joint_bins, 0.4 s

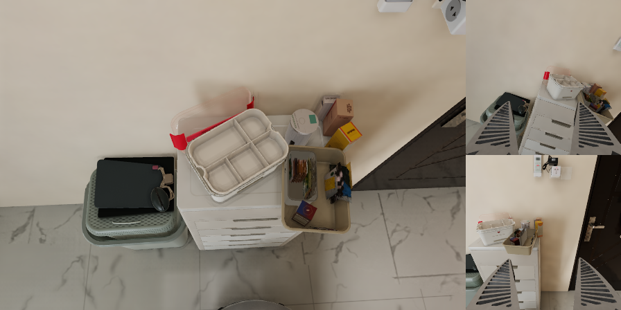R joints -143 3 9 -165 5 -24 6, 230 -267 240, 93 -1 -37, -1 -100 2, 119. L joints 140 -16 -9 -168 -16 31 -11, 237 255 262, 94 -1 -34, 10 -95 29, 119. Base. Camera 397 141 931, 38 -6 -92, -6 -100 3

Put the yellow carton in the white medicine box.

128 128 128 128 128 128 128 253 128 128 128 128 128 128 128 253 139 139 126
